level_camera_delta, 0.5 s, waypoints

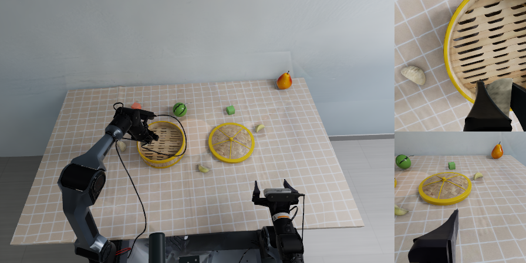R 255 792 276, 2 36 93, 100 -3 0, 100. L -233 820 483, 6 99 15, 95 -1 -31, 30. Camera 933, -1 84 54, 100 2 0

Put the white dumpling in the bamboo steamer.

L511540488493504504471
